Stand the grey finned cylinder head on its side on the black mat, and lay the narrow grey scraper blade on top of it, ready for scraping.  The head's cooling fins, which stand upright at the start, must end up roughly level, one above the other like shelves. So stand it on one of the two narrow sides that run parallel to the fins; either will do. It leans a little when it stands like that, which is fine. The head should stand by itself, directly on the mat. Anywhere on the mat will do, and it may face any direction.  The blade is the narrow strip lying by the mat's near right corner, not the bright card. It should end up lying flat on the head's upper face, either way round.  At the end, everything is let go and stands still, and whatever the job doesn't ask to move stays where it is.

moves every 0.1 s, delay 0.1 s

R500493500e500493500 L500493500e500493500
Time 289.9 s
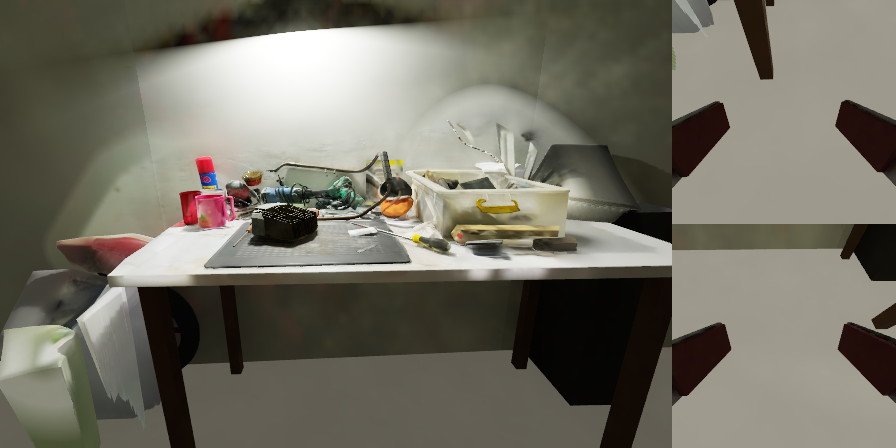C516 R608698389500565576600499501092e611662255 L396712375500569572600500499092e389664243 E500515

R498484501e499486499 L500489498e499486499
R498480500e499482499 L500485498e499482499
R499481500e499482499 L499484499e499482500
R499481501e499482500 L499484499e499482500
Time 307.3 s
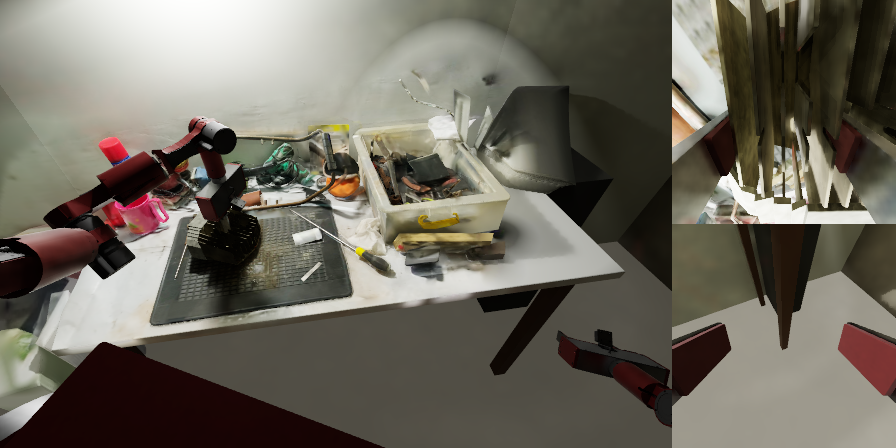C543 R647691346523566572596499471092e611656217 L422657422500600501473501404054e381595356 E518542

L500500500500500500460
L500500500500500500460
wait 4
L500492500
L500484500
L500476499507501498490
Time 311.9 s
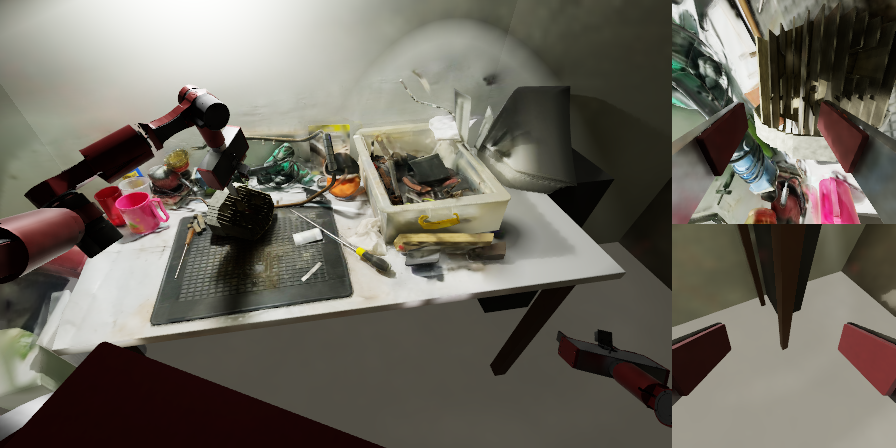C543 R647691346523566572596499471092e611656217 L427637441506597524470524408060e379584359 E518542

L506510504497500500500
L503508502
L501503500e505504500
hold
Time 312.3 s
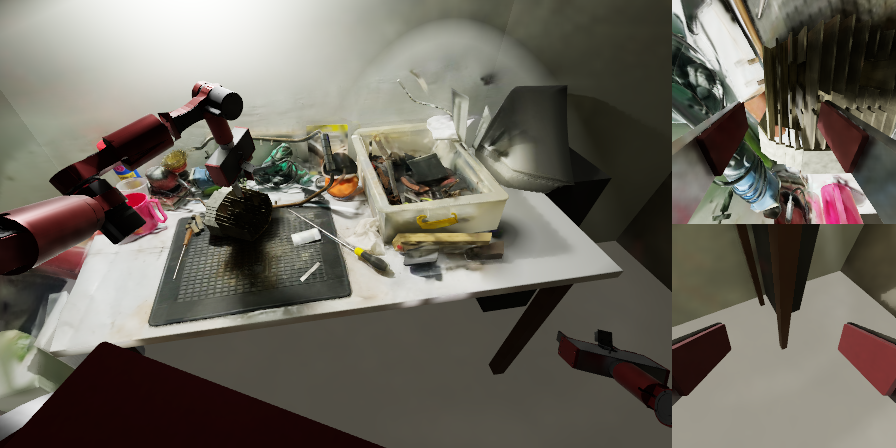C543 R647691345523566572596499471092e611656217 L429640443505598517470518406060e389580362 E518542

hold
hold
hold
L497504499499499500500
L494507497
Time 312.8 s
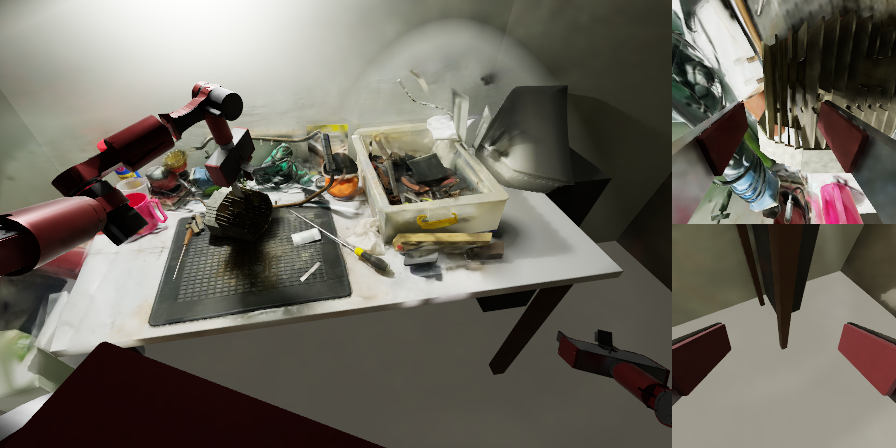C543 R647691345523566572596499471092e611656217 L429640443505598517470518406060e389581362 E518542

L496509498
L498511500
L500511501
L500511502
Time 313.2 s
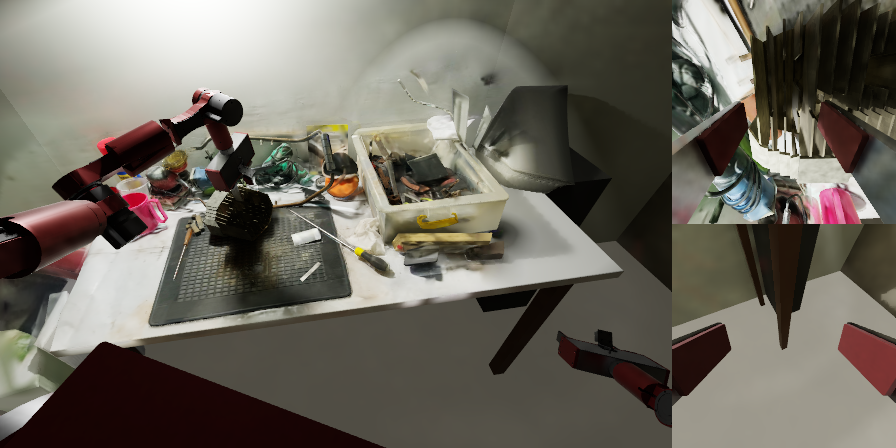C543 R647691345523566572596499471092e611656217 L428644443505599517470517406060e389583362 E518542

L500516502
L501520503e511512499
L501519502e511511499
L502517501
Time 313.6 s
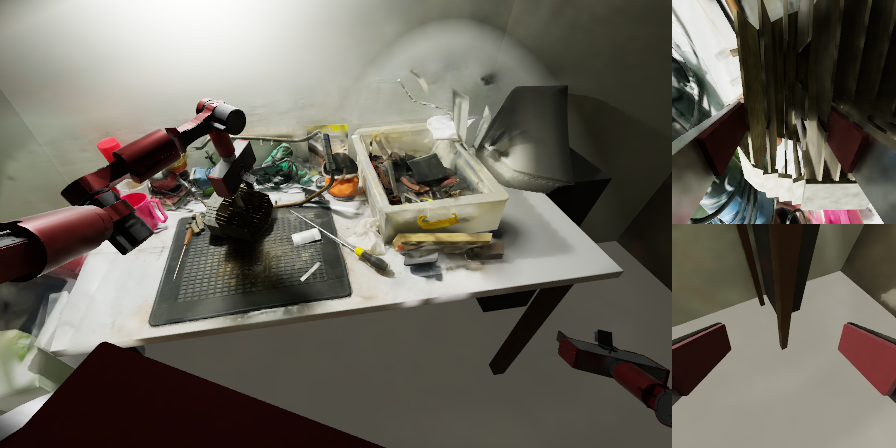C543 R647691345523566572596499471092e611656217 L428651444505598517470517406060e391586361 E518542

L501509501499500500460
L500503500499500500460
L500500500500500500460
L500500500500500500460
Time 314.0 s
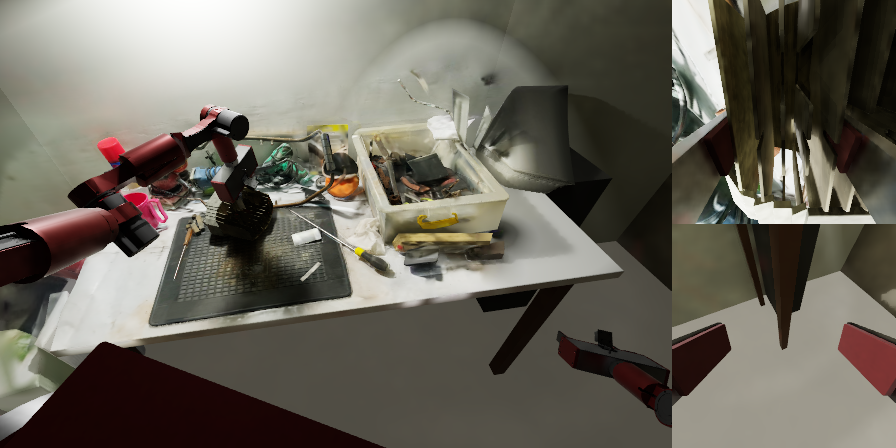C543 R647691345523566572596499471092e611656217 L428654444505599516471516406054e393588361 E518542

L500500500500500500460
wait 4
L500497499503500499490
L500493498505500499490
L498489495509500497490
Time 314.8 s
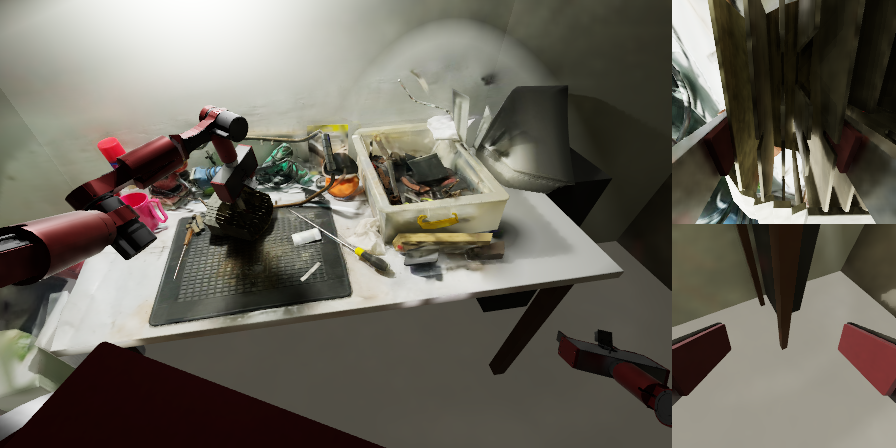C543 R647691345523566572596499471092e611656217 L428654444505598518470519407054e389590360 E518542

L497485493513500496490
L494485488517500495490
L493485486520500495490
L493486484521500495490
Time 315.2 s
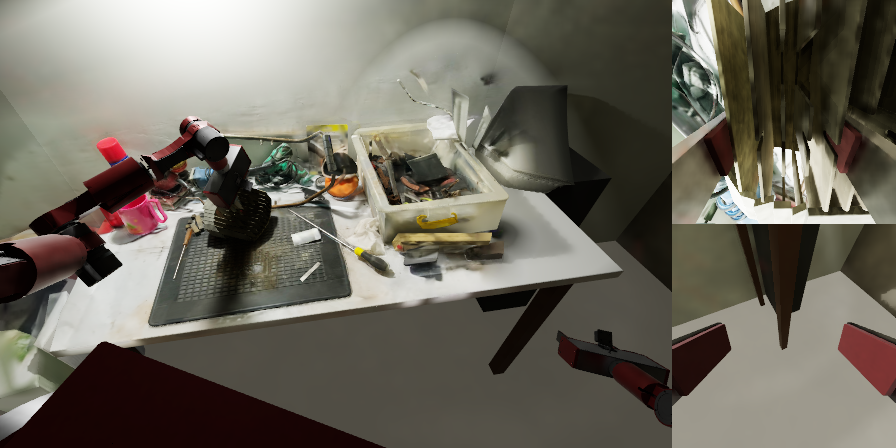C543 R647691346523566572596499471092e611656217 L428648440512592538472540413054e372599351 E518542

L494485482522501495490
L495485480522501496490
L495486478522501497490
L496488477523501498490
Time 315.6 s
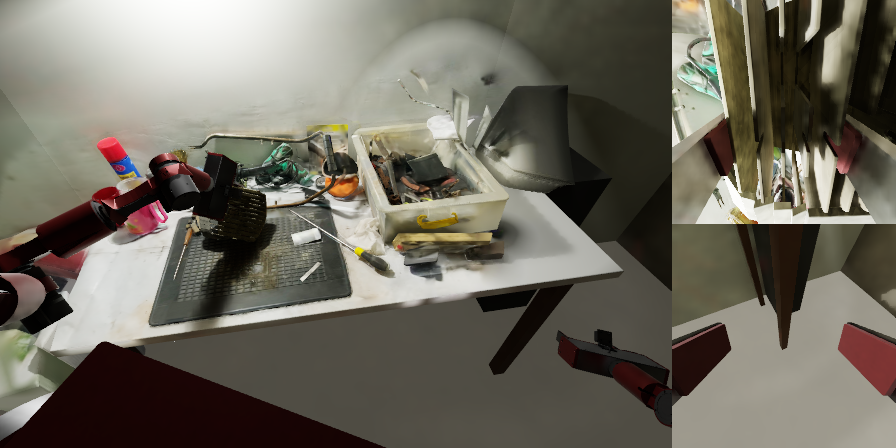C543 R647691346523566572596499471092e611656217 L426641432519573565477568430054e355610335 E518542

L496490476523501498490
L497492475522502497490
L497494474522502497490
L496497474521502497490
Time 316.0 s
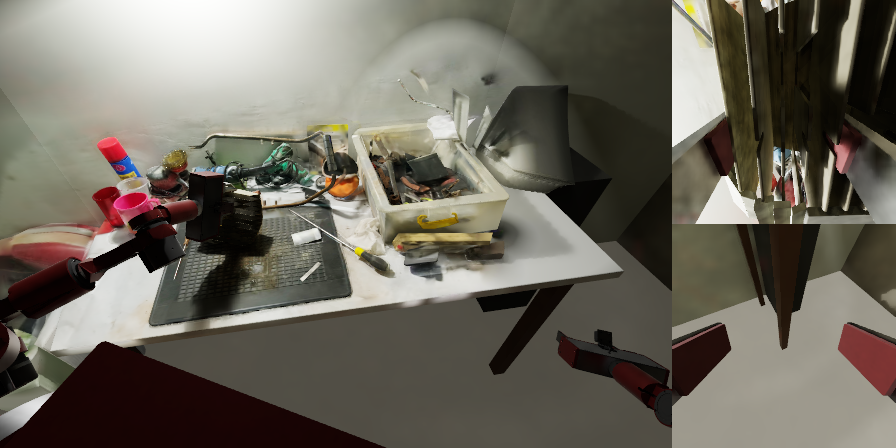C543 R647691345523566572596499471092e611656217 L424636423523546586480588458054e349625313 E518542

L496497475521502497490
L496500478517502498490
L496502482514502498490
L497503485512502497490
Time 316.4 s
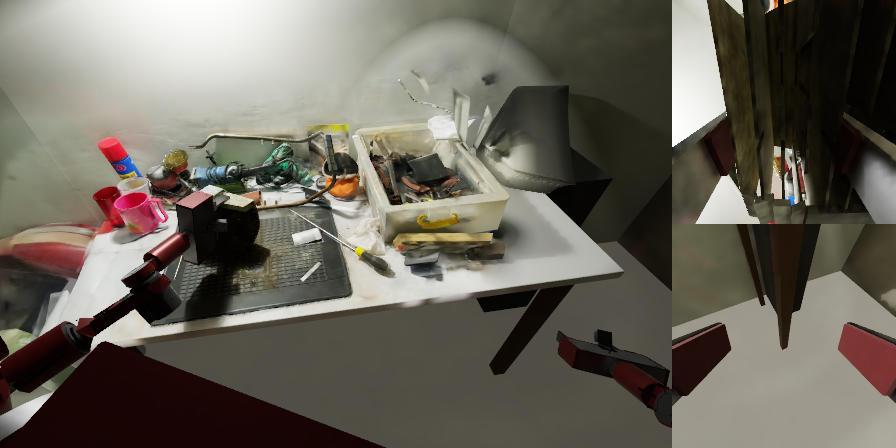C543 R647691345523566572596499471092e611656217 L423635414527520594483597484054e354641287 E518542

L497503486511501498490
L498503490509500498490
L499503493506501499490
L499501496e511505489
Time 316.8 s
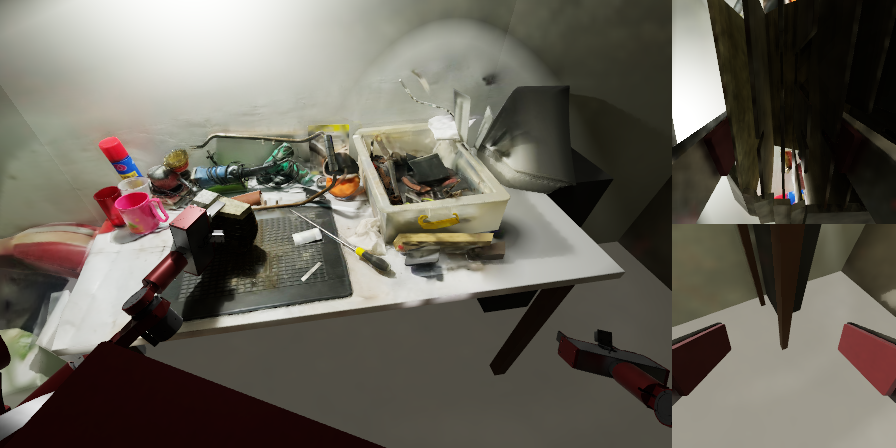C543 R647691345523566572596499471092e611656217 L422635409529504595486599500054e365649271 E518542

hold
hold
hold
hold
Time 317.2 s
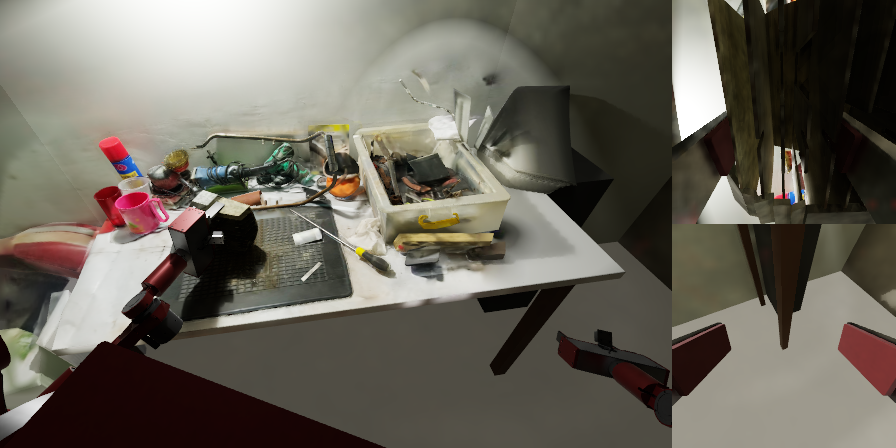C543 R647691345523566572596499471092e611656217 L422635409530503595487599501054e367650269 E518542

L500500500500500500514
L500500500500500500509
hold
hold
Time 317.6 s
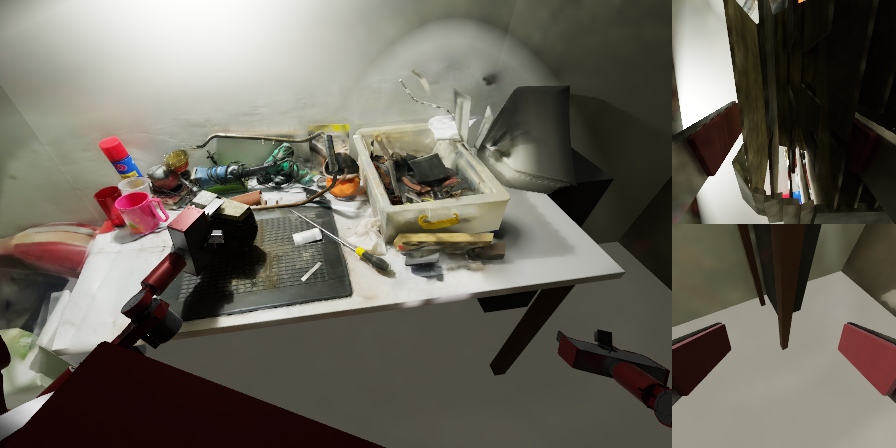C543 R647691345523566572596499471092e611656217 L422634409530502595486599502065e367650268 E518542

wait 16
L499501498
L498501496
L496500487
L494500479
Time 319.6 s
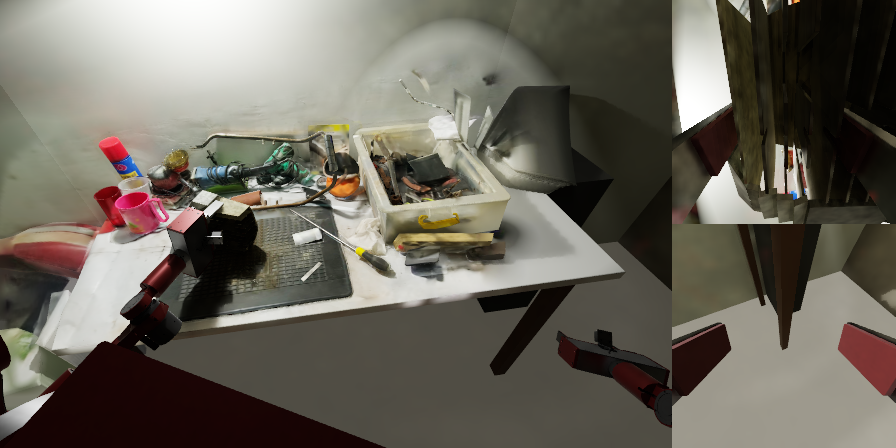C543 R647691345523566572596499471092e611656217 L421635407530503595486599502063e367650266 E518542

L494501472499498499500
L494502469497497499500
L508506477489493496500
L522509486482488493500
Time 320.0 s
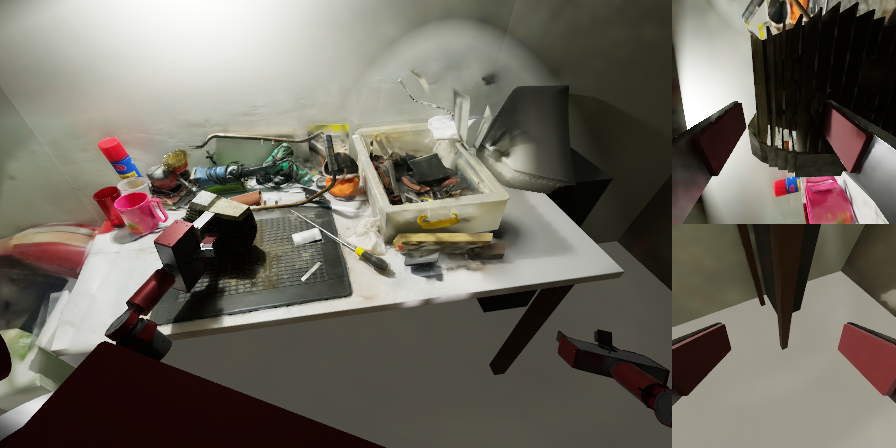C543 R647691345523566572596499471092e611656217 L419635396526506596489599496063e369651258 E518542

L531509489477484490500
L536509489474483489500
L538508488474483489500
L538507488475482488500
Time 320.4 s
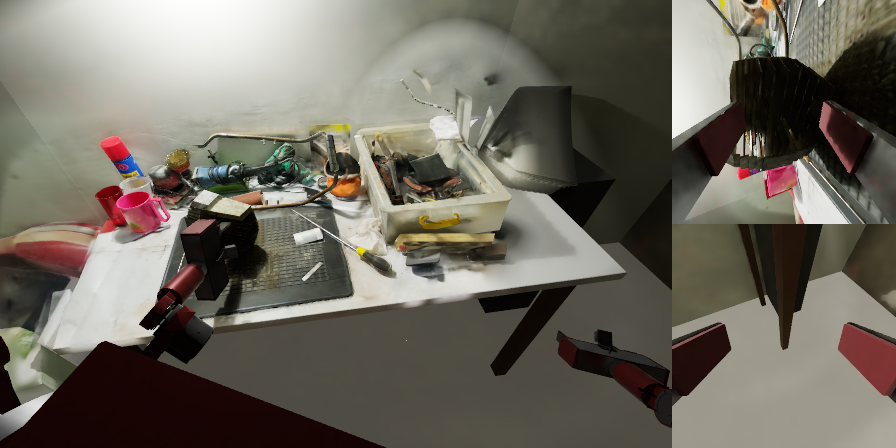C543 R647691345523566572596499471092e611656217 L431641391506538592506592461063e389656271 E518542

L539507489475482488500
L540507489474482488500
L543506493474482489500
L546507497475482489500e577462542
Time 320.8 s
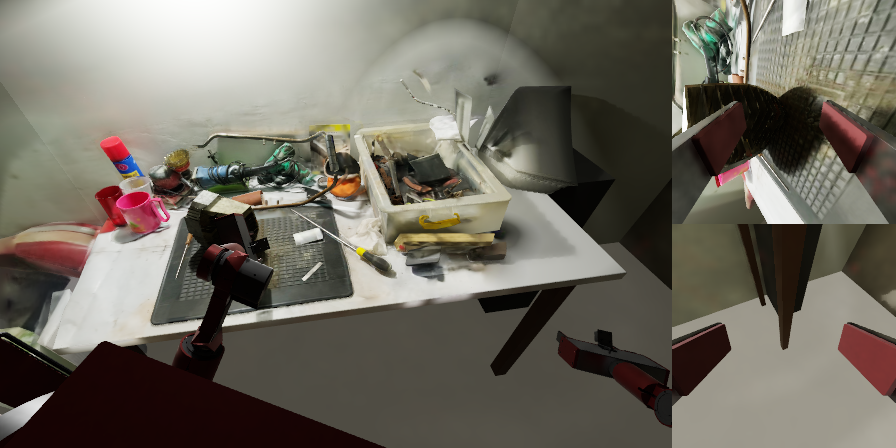C543 R647691345523566572596499471092e611656217 L447645385493571570533568435063e431653288 E518542

L547507499475482489492e566457538
L546508499474482489492
L546507499475482489500
L545506499475483489500
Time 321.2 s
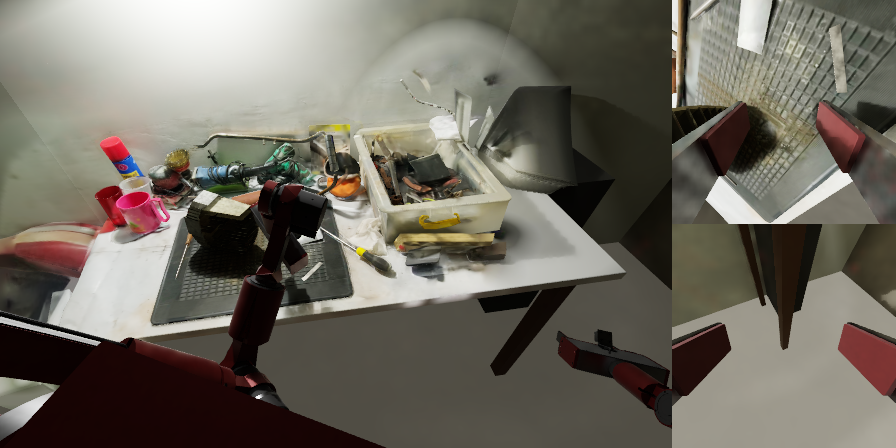C543 R647691345523566572596499471092e611656217 L466650384490593535561534428056e459636303 E518542

L535508499479486491500
L525510499483489493500
L513513499488492495500
L504512501493495496500
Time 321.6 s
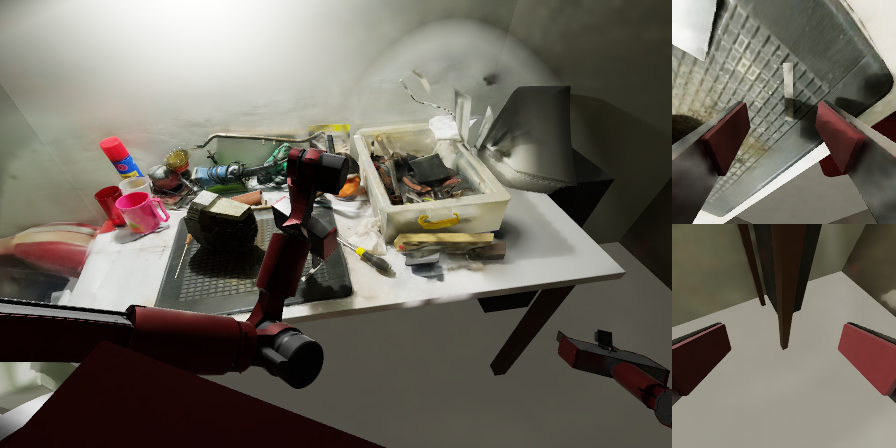C543 R647691345523566572596499471092e611656217 L479654383498600505577505436056e469621312 E518542

L501507501497498498500
hold
hold
hold
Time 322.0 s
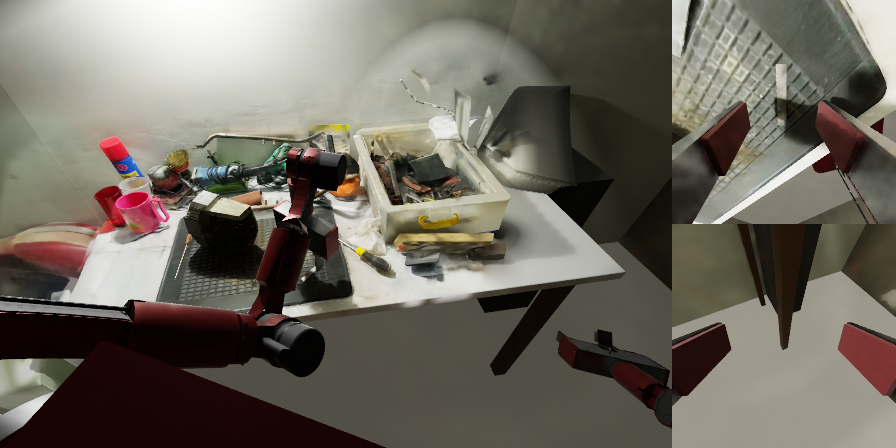C543 R647691345523566572596499471092e611656217 L480657383500600500579500438056e470619314 E518542

L500505500499500500474
L500510501499500500474
L499516501500500500491
L499520501
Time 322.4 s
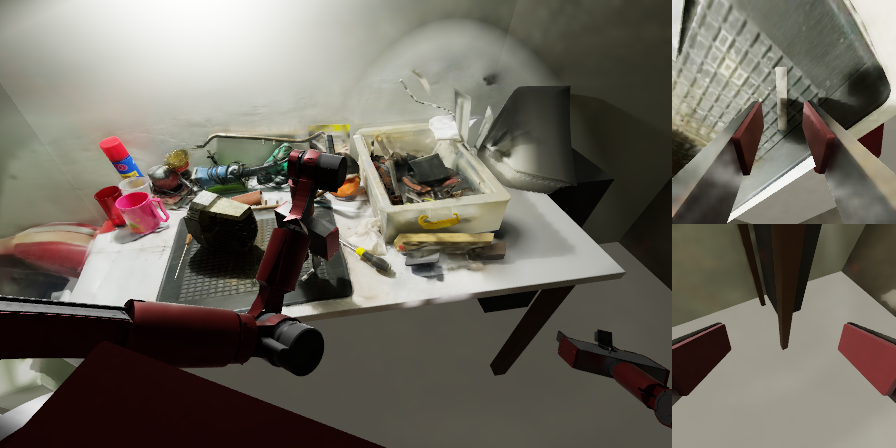C543 R647691345523566572596499471092e611656217 L480659384501600500579500438032e469620314 E518542

L500518500
L500513500
L500509500
L500507500
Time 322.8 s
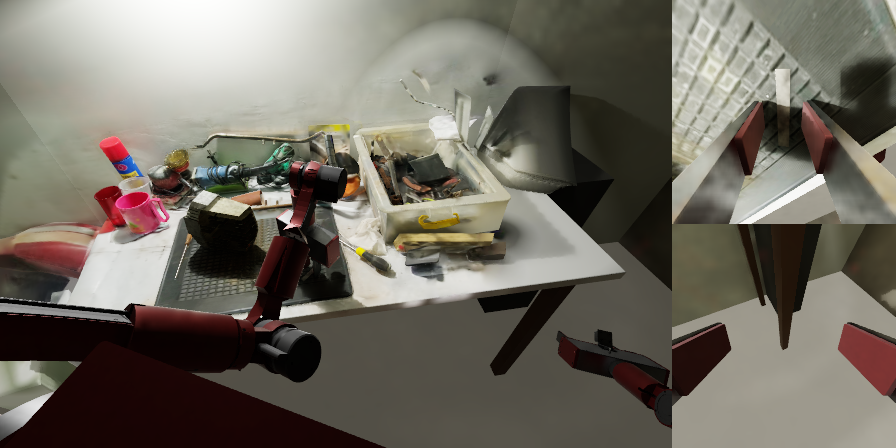C543 R647691345523566572596499471092e611656217 L480665384501600501578500438031e468622312 E518542

L500504500499500500469
L499501500499500500469
L500500500500500500491
L500500500500500500491
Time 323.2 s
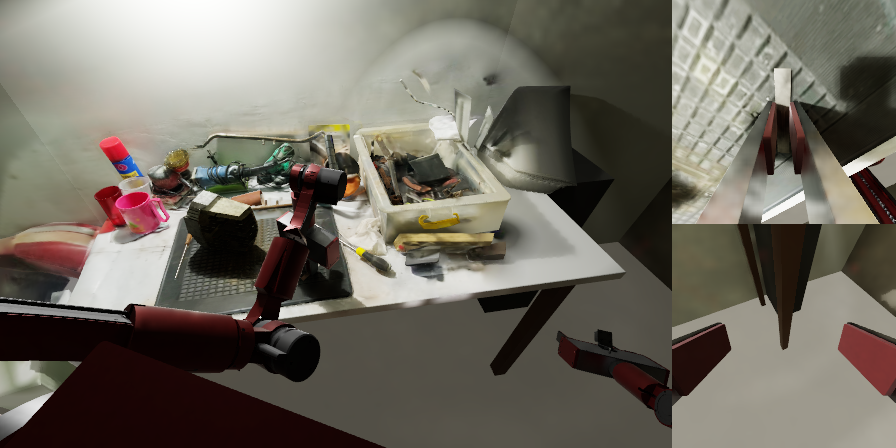C543 R647691345523566572596499471092e611656217 L480667384500600500579500438010e467622313 E518542

L500500500500500500491
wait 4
L499493500500499500491
L499486500
L494475502501490501491
L489464506502481501491
L485453508502474501491
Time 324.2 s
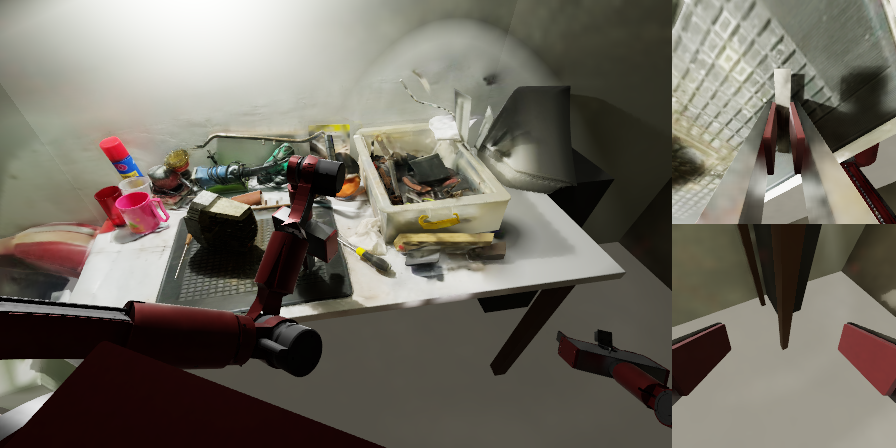C543 R647691345523566572596499471092e611656217 L478660384499600500585501447010e469619314 E518542

L482447509502469501491
L481444511503467502491
L480443511503466502491
L478448511503467501491
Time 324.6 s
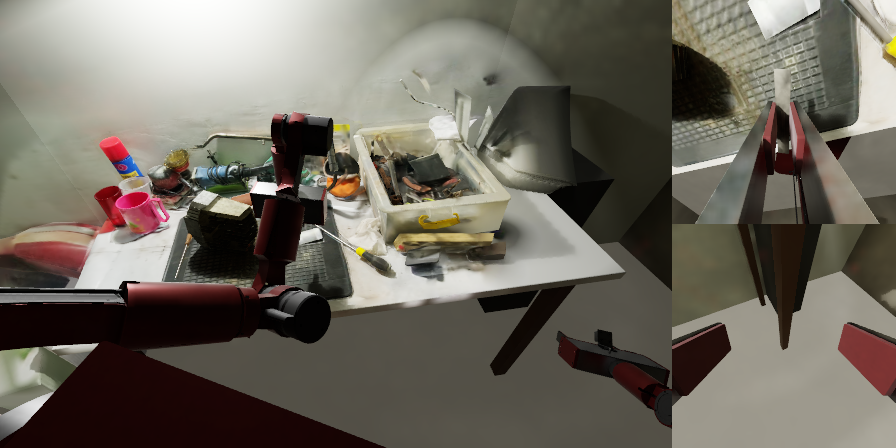C543 R647691345523566572596499471092e611656217 L470638388496600502600504491010e472608321 E518542

L477455512503467501491
L473470513503466502491
L470482514503467502491
L469488515503467501491
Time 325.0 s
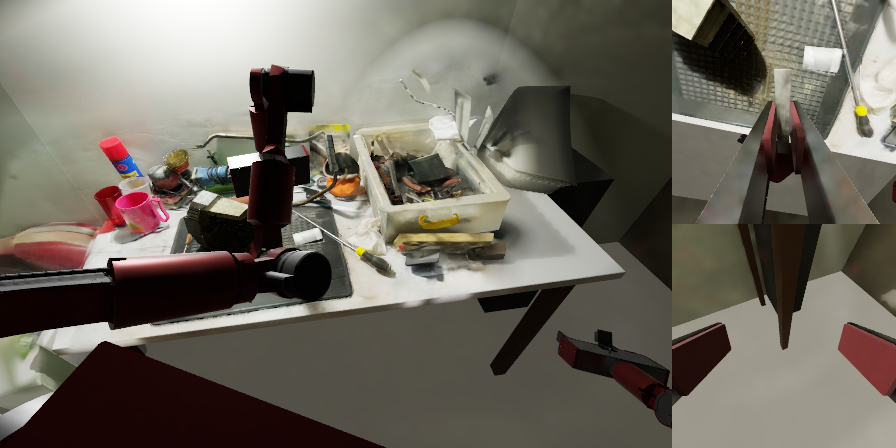C543 R647691345523566572596499471092e611656217 L460622393493600504591505542010e472597329 E518542

L469489515503466501491
L465491516503467502491e480493520
L461493518503468502491e476495523
L460498518502473501491
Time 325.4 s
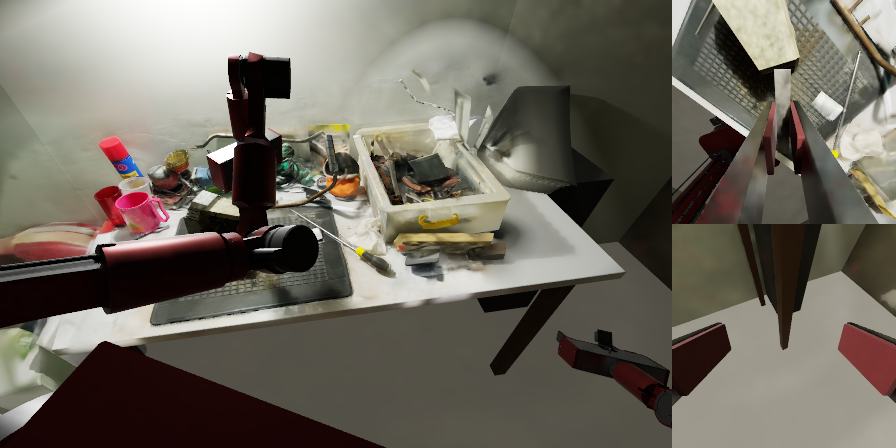C543 R647691345523566572596499471092e611656217 L446618400489599503559504581010e467593336 E518542

L462501518502478501491
L472501513501485501491
L482500508501491500491
L491500504500496500491e489503506
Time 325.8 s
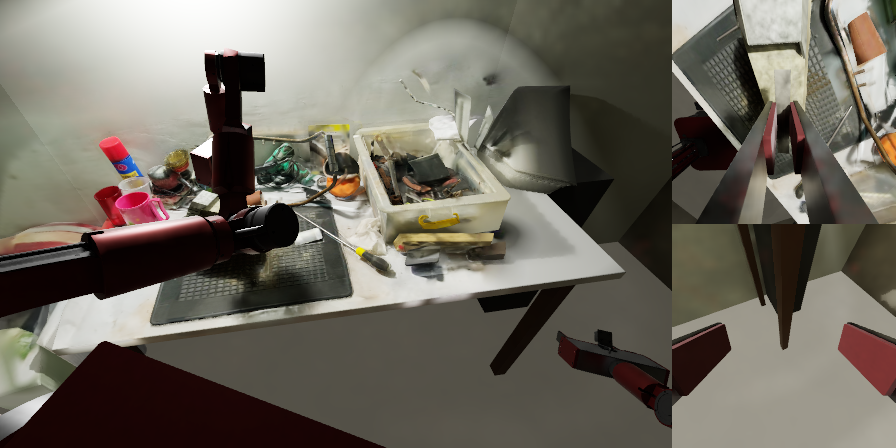C543 R647691345523566572596499471092e611656217 L432619406487599502533502594010e459591343 E518542

L498500501e492504503
L499500500
hold
hold
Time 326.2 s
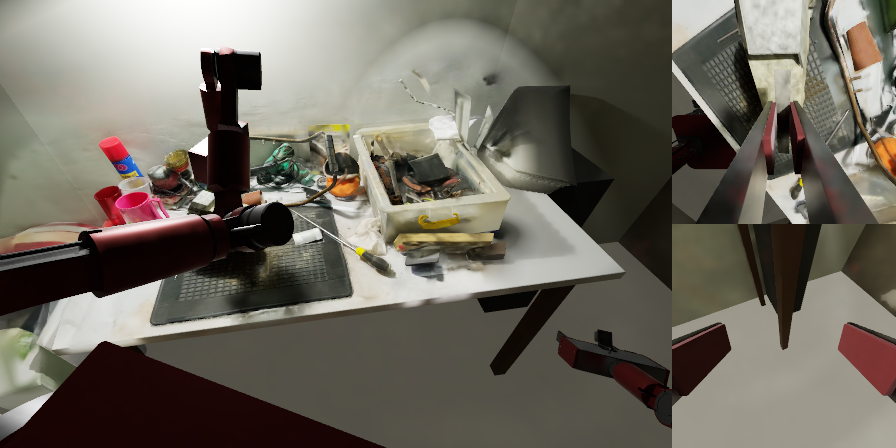C543 R647691345523566572596499471092e611656217 L431618407487599502531502595010e456592344 E518542

hold
L498506501
L496511501501499500491
L495516501
L495520501
L496518500e491515499
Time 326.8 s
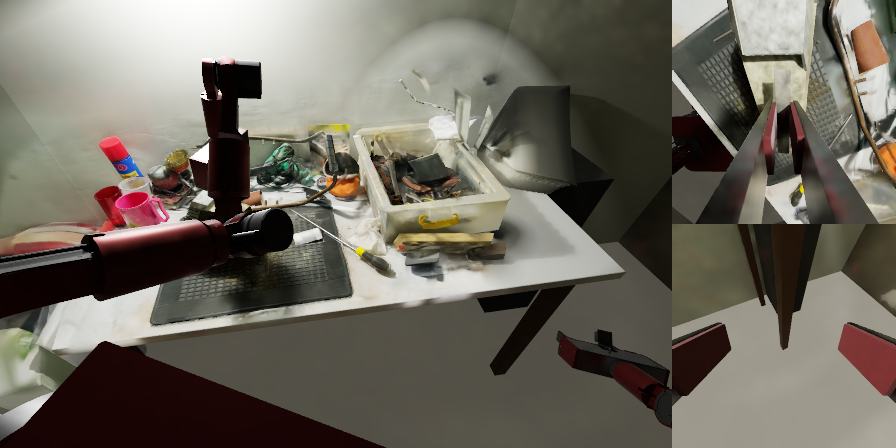C543 R647691345523566572596499471092e611656217 L430623407487599502531502595010e456595344 E518542

L497514500e491513499
L498510500
L499508500
L499504500
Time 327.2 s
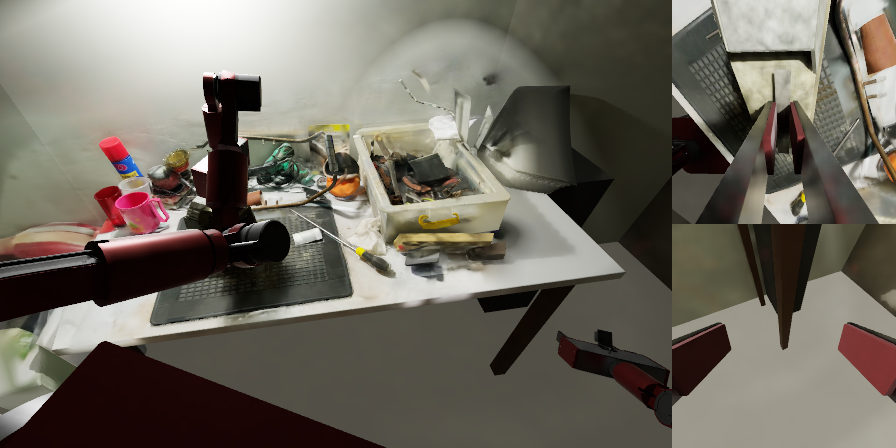C543 R647691345523566572596499471092e611656217 L429629407487599502531502595010e454599343 E518542

hold
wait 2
L500500500500500500517
L500500500500500500517
L500500500500500500507
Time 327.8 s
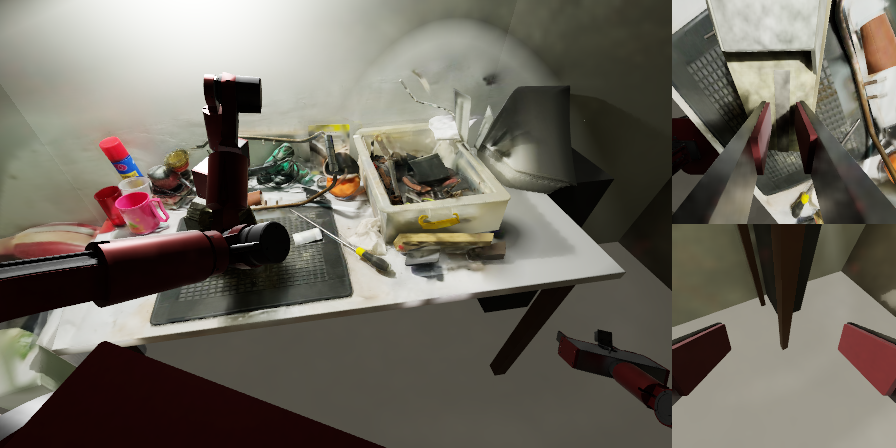C543 R647691345523566572596499471092e611656217 L429629407487599502531502595023e453600343 E518542

hold
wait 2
L501494500
L502488500
L502477497
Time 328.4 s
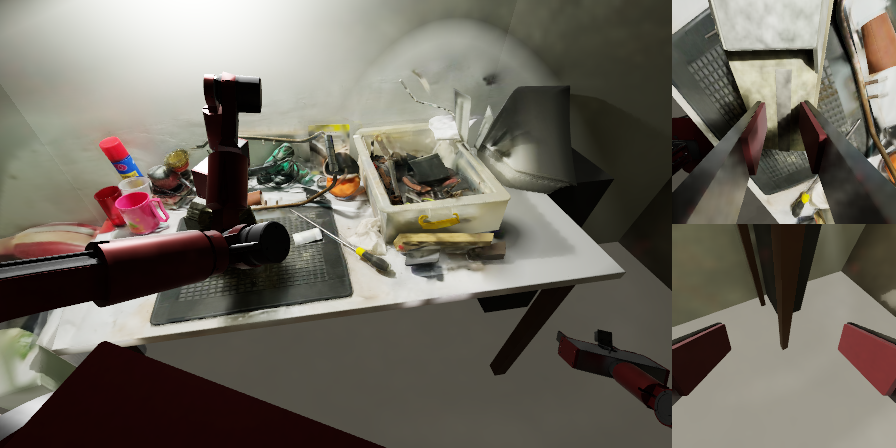C543 R647691345523566572596499471092e611656217 L429628407487599502531502595027e454599343 E518542

L502468494499500499500
L500468488499500499533
L498470483500500500533e497495504
L499479485500500500511e496500503
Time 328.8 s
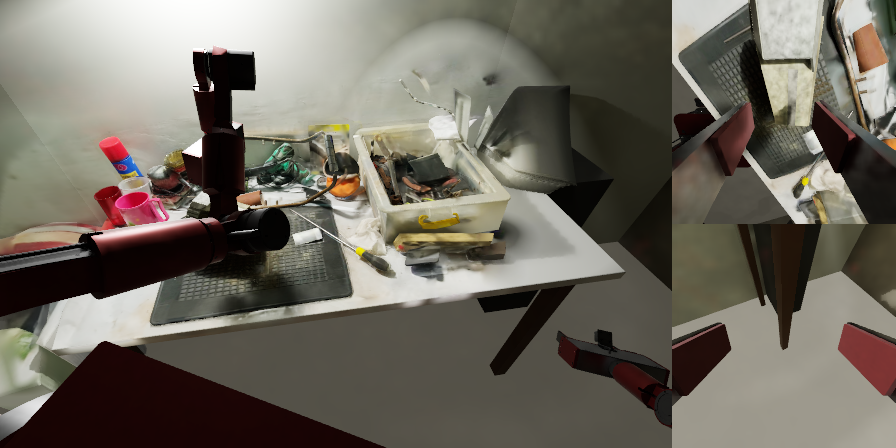C543 R647691345523566572596499471092e611656217 L429616403488599501531503595055e454593345 E518542

L499487491
L499494496
L500498499
hold
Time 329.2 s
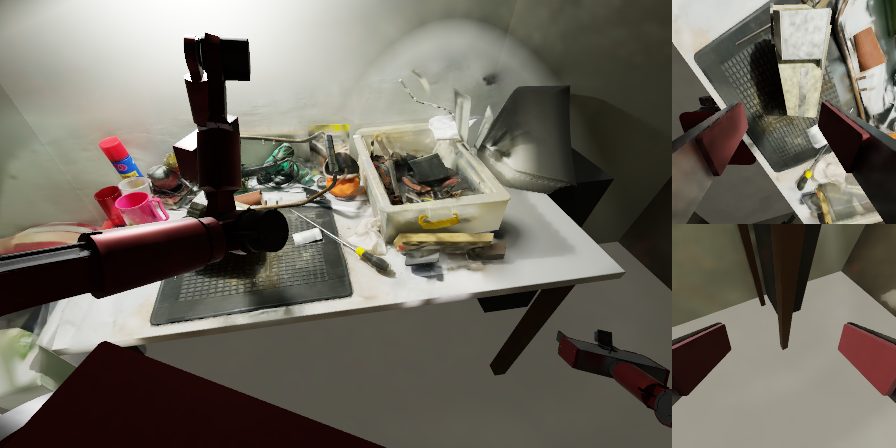C543 R647691345523566572596499471092e611656217 L429612400488599501531503595060e453593346 E518542

hold
hold
hold
hold
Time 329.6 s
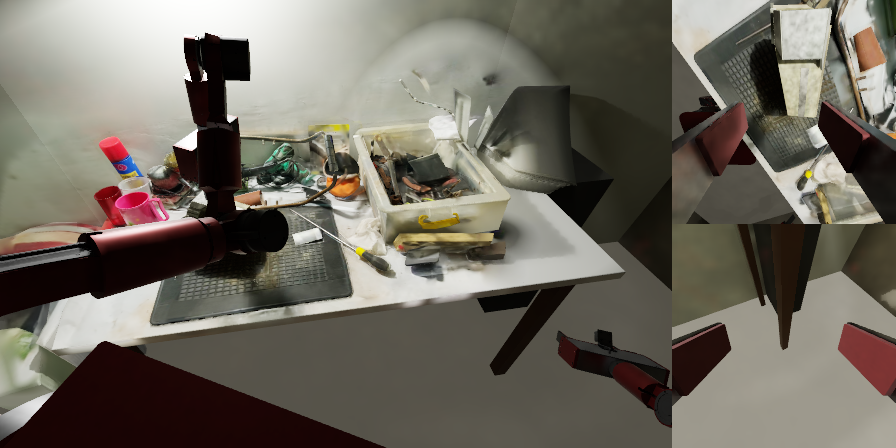C543 R647691345523566572596499471092e611656217 L429612400488599501531503595060e453593346 E518542

hold
hold
hold
hold
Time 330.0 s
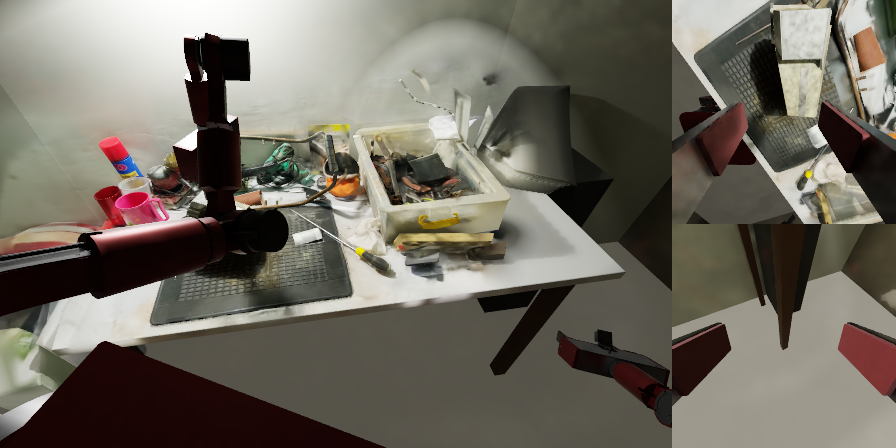C543 R647691345523566572596499471092e611656217 L429612400488599501531503595060e453593346 E518542

hold
hold
hold
hold
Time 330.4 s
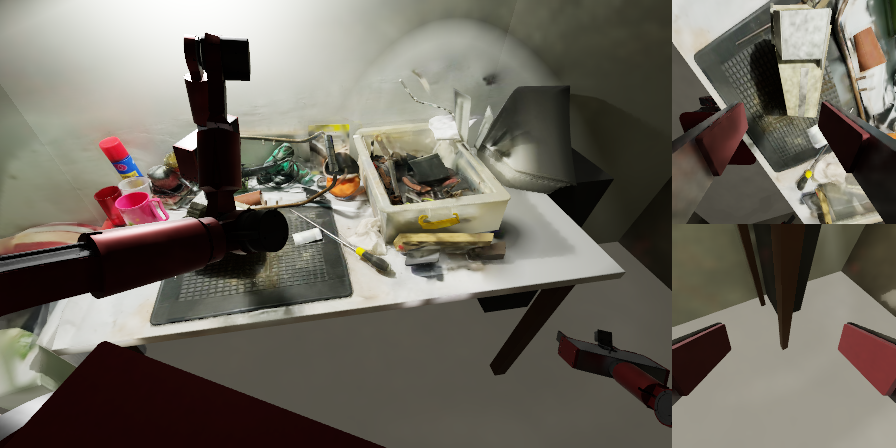C543 R647691345523566572596499471092e611656217 L429612400488599501531503595060e453593346 E518542

done
